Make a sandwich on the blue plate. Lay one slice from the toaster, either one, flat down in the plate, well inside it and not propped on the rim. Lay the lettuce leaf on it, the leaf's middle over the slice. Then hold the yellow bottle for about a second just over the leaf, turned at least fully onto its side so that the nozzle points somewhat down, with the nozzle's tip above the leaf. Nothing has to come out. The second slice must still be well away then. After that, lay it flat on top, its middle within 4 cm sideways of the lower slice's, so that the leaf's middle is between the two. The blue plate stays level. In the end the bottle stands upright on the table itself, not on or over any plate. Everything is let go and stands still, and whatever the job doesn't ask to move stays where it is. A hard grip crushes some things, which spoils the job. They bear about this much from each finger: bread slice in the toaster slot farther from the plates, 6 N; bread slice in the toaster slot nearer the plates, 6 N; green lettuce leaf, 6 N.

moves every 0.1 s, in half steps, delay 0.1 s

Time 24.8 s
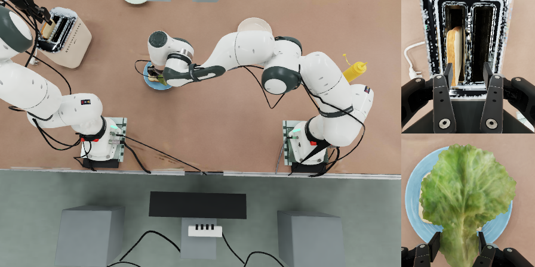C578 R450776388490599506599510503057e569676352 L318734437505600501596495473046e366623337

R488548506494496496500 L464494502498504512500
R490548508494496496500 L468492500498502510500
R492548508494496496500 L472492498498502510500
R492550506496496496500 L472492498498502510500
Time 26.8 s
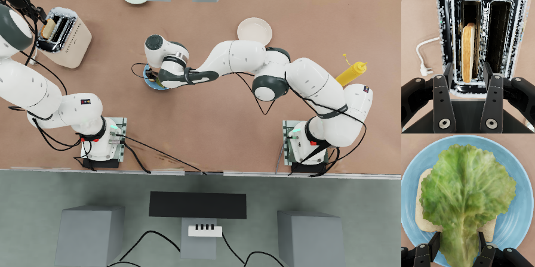C578 R446785389491600504600509505057e564690351 L313733438500600500596500472046e366623338

R506500500
R506500500
R506500498
R506500498
R504500498
R504498498
R502496500
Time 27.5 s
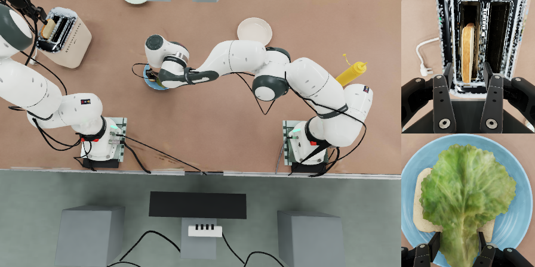C578 R447785389492600504600508505057e565690351 L313733438500600500596500472046e366623338

R502496500
hold
hold
hold
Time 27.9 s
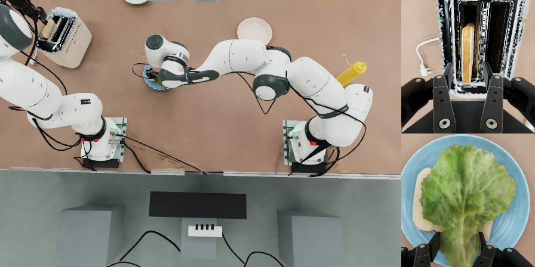C578 R448784389492600504600508505057e565689351 L313733438500600500596500472046e366623338

R496502502
R496502502
R496502502
R496502502502500502517
R496502502502500502517
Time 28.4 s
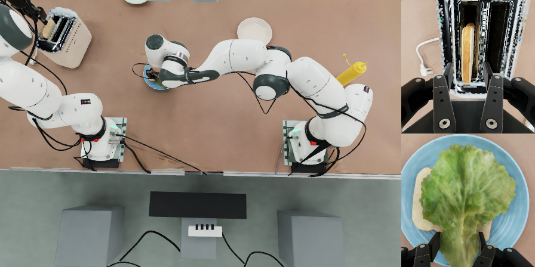C578 R448784389492600504600508505057e565689351 L313733438500600500596500472046e366623338

R498502502500500502516
R500502502500500500505
hold
hold
